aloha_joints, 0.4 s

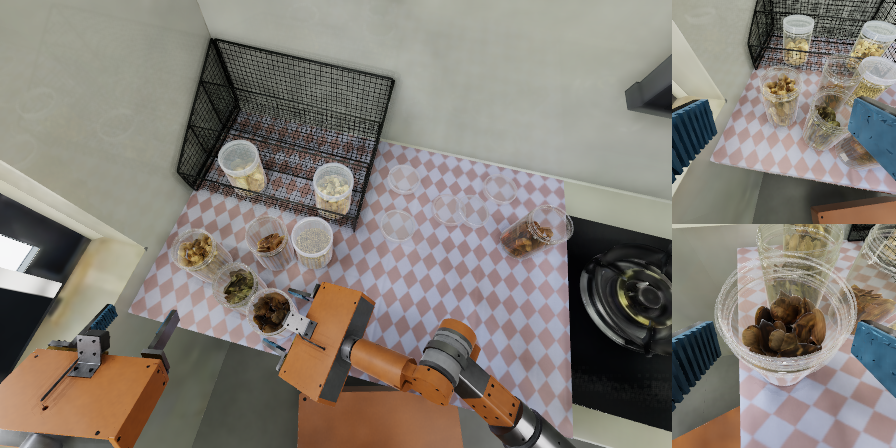R joints 136 -110 -134 -53 36 51 -23, 467 249 124, 33 70 -64, 90 -43 1, 88. L joints -78 -72 94 -144 -8 74 -14, 458 445 232, 82 -8 -57, -10 -100 1, 87. Camera 406 163 704, 39 -2 -92, -2 -100 1
[-1.358, -1.249, 1.642, -2.511, -0.135, 1.289, -0.246, 0.99, 2.378, -1.925, -2.335, -0.921, 0.633, 0.891, -0.396, 1.00]

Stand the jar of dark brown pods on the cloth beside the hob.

[-1.358, -1.249, 1.642, -2.511, -0.135, 1.289, -0.246, 1.00, 2.421, -1.997, -2.341, -0.709, 0.680, 0.762, -0.473, 0.93]
